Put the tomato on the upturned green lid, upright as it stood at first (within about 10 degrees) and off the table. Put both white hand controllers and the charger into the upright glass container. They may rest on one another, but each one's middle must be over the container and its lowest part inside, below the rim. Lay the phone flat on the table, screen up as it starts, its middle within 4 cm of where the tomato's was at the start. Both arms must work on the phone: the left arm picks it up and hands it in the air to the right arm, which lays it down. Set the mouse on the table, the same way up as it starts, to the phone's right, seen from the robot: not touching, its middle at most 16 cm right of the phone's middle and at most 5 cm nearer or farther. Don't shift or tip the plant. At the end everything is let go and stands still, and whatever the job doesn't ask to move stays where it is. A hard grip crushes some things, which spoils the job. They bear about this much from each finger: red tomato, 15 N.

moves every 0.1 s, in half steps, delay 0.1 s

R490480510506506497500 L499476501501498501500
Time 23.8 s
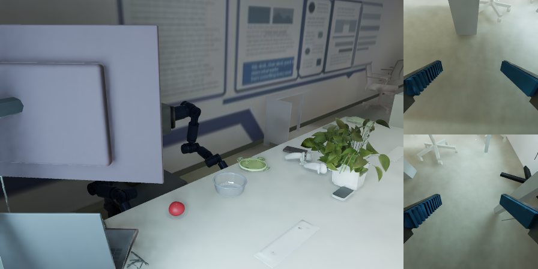C520 R431771555551567446426503433091e340731643 L572785711551567446427501432092e488734807 E500528

R482462527515512493500 L499454501503496506500
R474442536521520490500e486498492 L496432504504494507500
R469428542525524488500e490498488 L496414504504492507500
R468422539524522489500 L496412504506492508500
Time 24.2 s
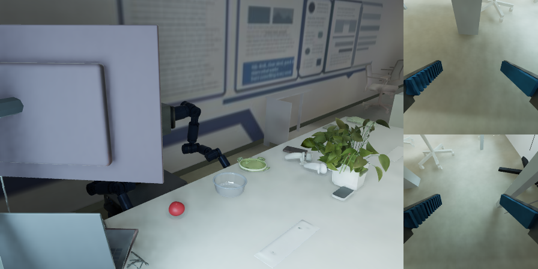C520 R424758561548571448417517446091e341731642 L571771713551571451430500429092e491734803 E500528

R476418537525524488500 L496410502504492510500
R478416535524526489500 L497408503503492508500
R480414533524526489500 L497410503506492508500
R482412530524526489500 L499410501506492508500
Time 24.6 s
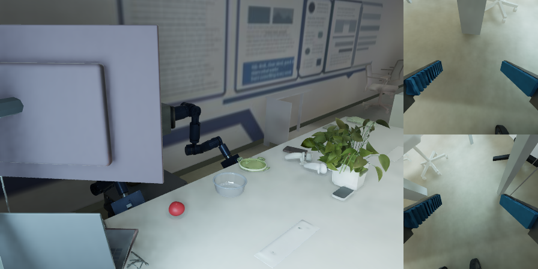C520 R418739568544576452411532469091e350728639 L570751715548577457434499425092e499732792 E500528

R485410527522526488500 L499406501504492507500
R487408526521526490500 L499406501504492507500
R488408524522526491500 L500406500503492508500
R491408521522526491500 L500406500503492508500
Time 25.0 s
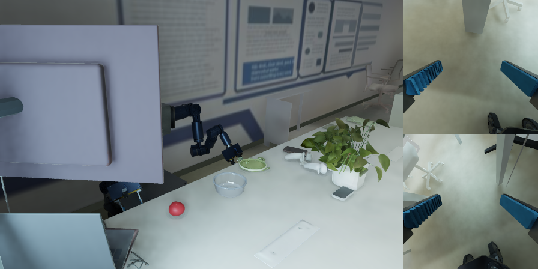C520 R414719573540581456410542495091e368718631 L569732716545581463438498421092e510724776 E500528

R492406520521526490500 L499406501506492508500
R493404519520528491500 L499404501506492508500
R493406519520528491500 L500404500504492507500
R500408535520536491500e641350581 L501404501504492507500
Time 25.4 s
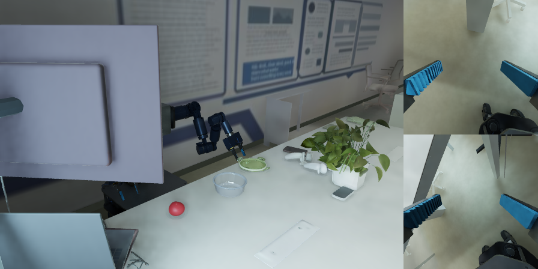C520 R411701573538582457414548516091e387702629 L568714716542585468443498418092e519712762 E500528

R504436537523518497500e563392546 L501444499502494504500e498440473
R505442518508516494500 L500440500502494504500e492434476
R500458511508512497500 L499456501502496504500
R500482508513496501500 L501482496
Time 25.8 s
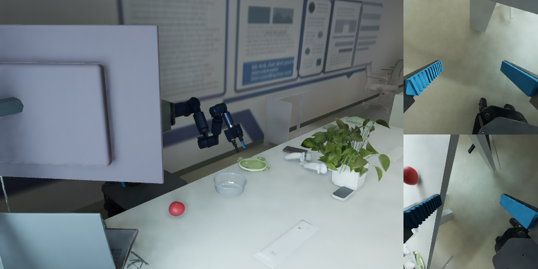C520 R411686578535585459421550536091e403680638 L568700717540587472446497416092e522696754 E500528

R500458508508514497500 L500456500504496504500
R500454508511512497500 L499456501504496504500
R503448508506514497500 L500440500502494504500
R500458508507512498500 L500456500502496504500
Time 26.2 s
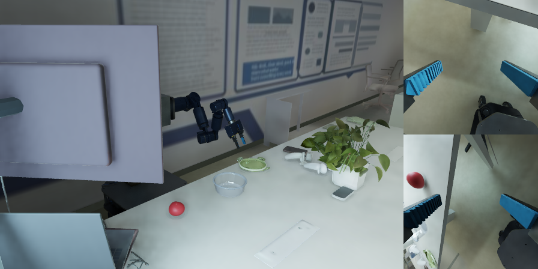C520 R410678579532586460427549548091e403670639 L568692718538589475449498414092e520687754 E500528

R499482507513496501500 L503480497e473472502
R502458507507514496500 L499456501503496503500e485446483
R502456507508514497500 L497456500503494503500
R502482507510496501500 L503482497
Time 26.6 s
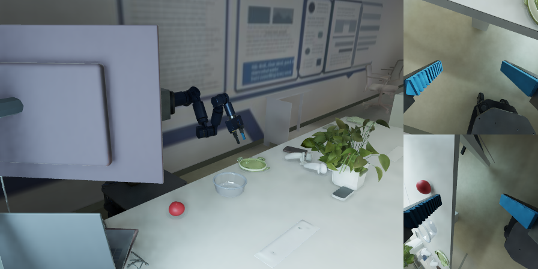C520 R410671580531588463431547555091e404661639 L568686718537590476450498413092e519679753 E500528

R502460507506512497500 L500456500503496506500
R502456507510512498500 L499456501503496506500
R503448508504516498500 L500440500503494503500
R502458507507514498500 L500456500e485446483
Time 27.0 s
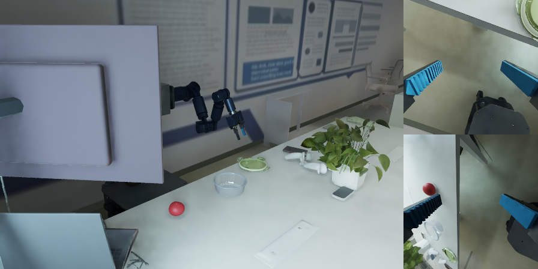C520 R409662580528589464440546565091e404651640 L568677719535592480453499412092e518668752 E500528

R500482506511498500500 L503482497e470468497
R500458506507514496500 L500456500502496504500
R502456507511512497500 L499456501
R504448507504514498500 L500440500502496504500
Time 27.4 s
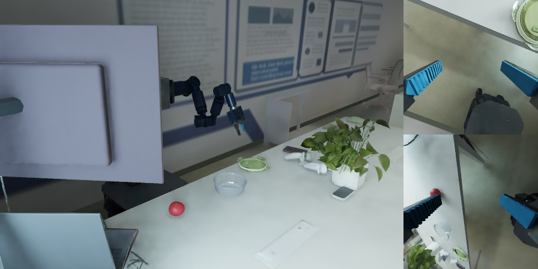C520 R409654581528590467445543572091e404641640 L568670719534592481454499411092e515658751 E500528

R503458506507512498500 L500456500503496506500
R500482506511498500500 L501480496e472464495
R502458507507514498500 L500456500503496503500e481442479
R502454507510512498500 L500456500503494503500
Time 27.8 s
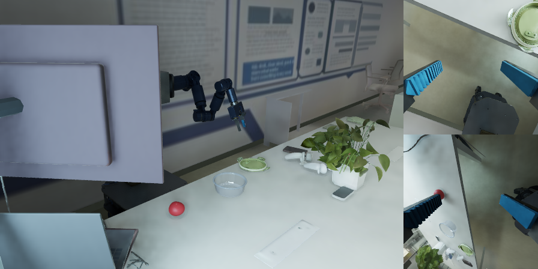C520 R408646581525591469455540580091e404631640 L568662720531594484457499410092e514648750 E500528

R506448506504516498500 L500440500502494504500
R503458506507514498500 L499456501502496504500
R500480506511496500500 L503482497
R503458506506514500500 L500456500504496504500e488440483
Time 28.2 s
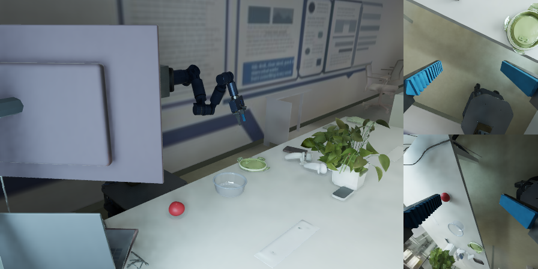C520 R409638582525593472461536585091e404622641 L568655720530594486459499409092e513637748 E500528

R504460504504514498500 L499456499503496503500e488442478
R504486504 L501480496
R502500504
R503502506
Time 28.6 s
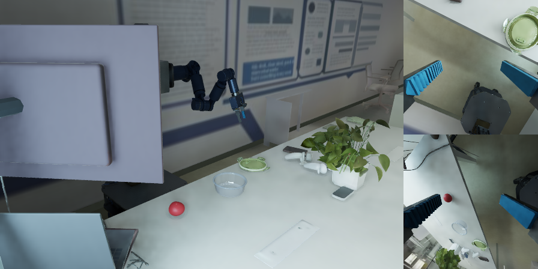C520 R409632582523593471467535588091e404616640 L568649720528595487460500408092e511632747 E500528

R504502504
R503502503
R502504504
R502502504
hold
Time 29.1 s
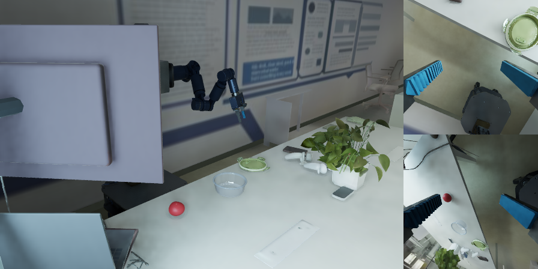C520 R409633582523593472466535587091e404616640 L568649720529595487460500408092e511632746 E500528

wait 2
B505501500
B510502500
B514503500
B518504500
B519505500
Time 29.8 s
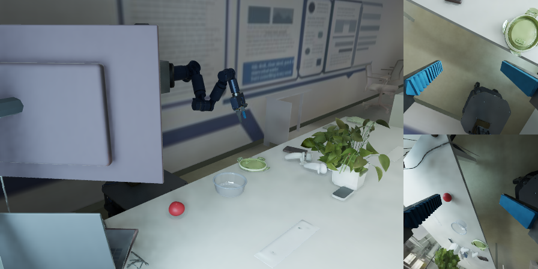C520 R411633581523593472466535587091e406616639 L570649718529595487460500408092e513632745 E500528

B519506500
B519506500
B519506500
B520506500
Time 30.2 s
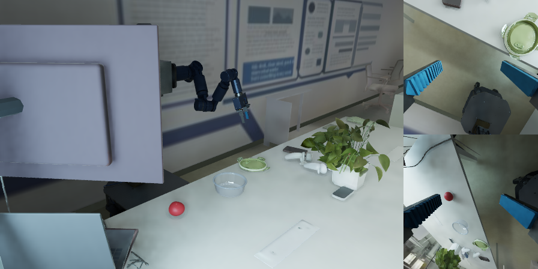C520 R415633578523593472466535587091e410616637 L574649716529595487460500408092e517632742 E500528

B520506500
B520506500
B520506500
B519506500
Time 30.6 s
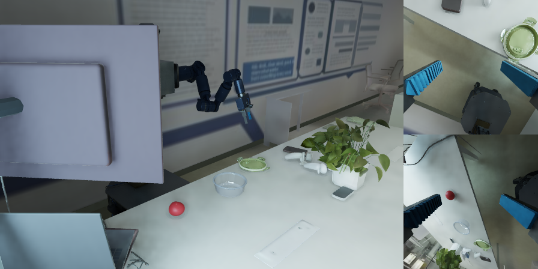C520 R419633576523593472466535587091e414616634 L578649713529595487460500408092e521632740 E500528

B519506500
B519506500
B519506500
B519506500
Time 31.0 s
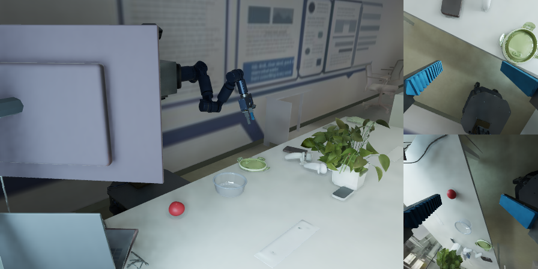C520 R423633573523593472466535587091e418616631 L582649711529595487460500408092e525632737 E500528

B520506500
B520505500
B520505500
B520505500
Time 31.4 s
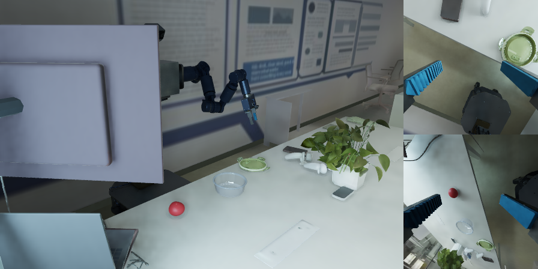C520 R427633570523593472466535587091e422616629 L586649708529595487460500408092e529632734 E500528

B519506500
B519506500
B519506500
B519506500
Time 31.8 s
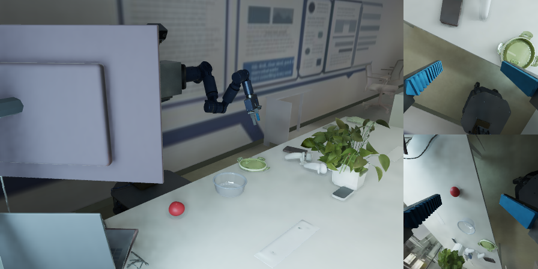C520 R431633568523593472466535587091e426616626 L590649705529595487460500408092e533632732 E500528

B519506500
B519506500
B520506500
B520506500
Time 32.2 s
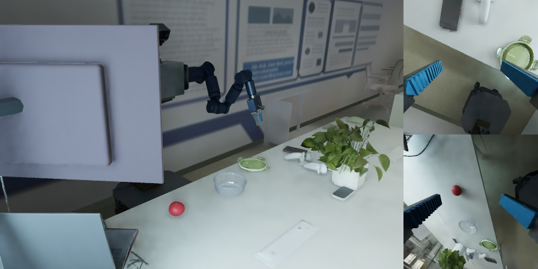C520 R435633565523593472466535587091e430616623 L594649703529595487460500408092e537632729 E500528

B520506500
B520506500
B519506500
B519506500
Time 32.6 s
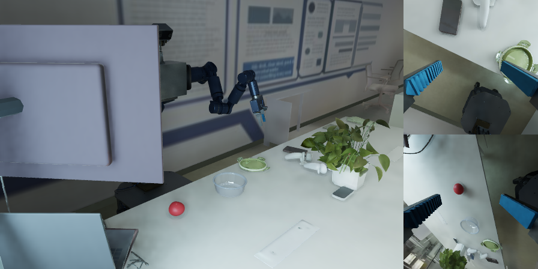C520 R439633562523593472466535587091e434616621 L598649700529595487460500408092e541632726 E500528

B519506500
B519505500
B519505500
B519505500
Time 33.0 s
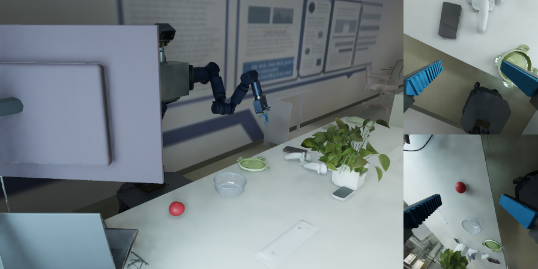C520 R443633560523593472466535587091e438616618 L602649697529595487460500408092e545632724 E500528

B520506500
B520506500
B520506500
B520506500
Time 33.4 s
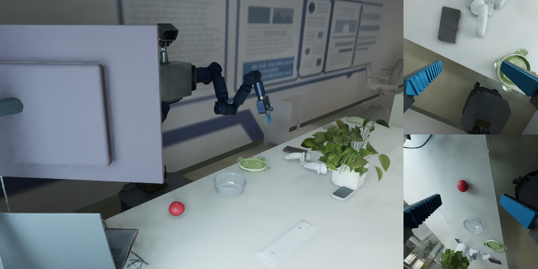C520 R447633557523593472466535587091e442616615 L606649694529595487460500408092e549632721 E500528

B519506500
B519506500
B519506500
B519506500
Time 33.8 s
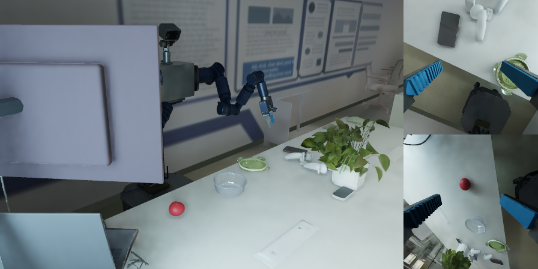C520 R451633554523593472466535587091e446616613 L610649692529595487460500408092e553632718 E500528

B519506500
B520506500
B520506500
B520506500
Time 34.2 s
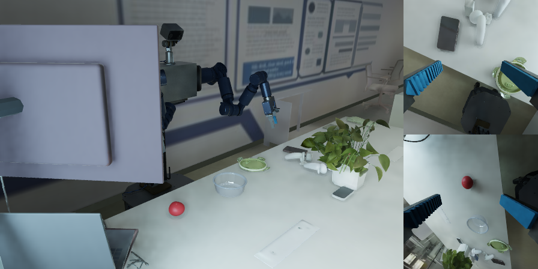C520 R455633552523593472466535587091e451616610 L615649689529595487460500408092e557632716 E500528

B520506500
B519505500
B519505500
B519505500
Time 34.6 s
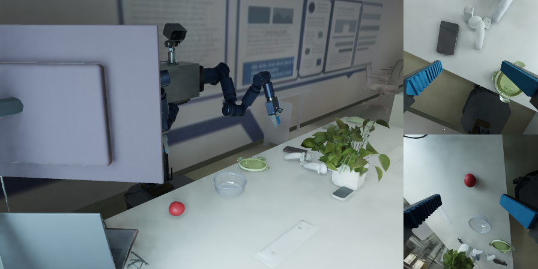C520 R460633549523593472466535587091e455616607 L619649686529595487460500408092e562632713 E500528

B519506500
B519506500
B519506500
B520506500
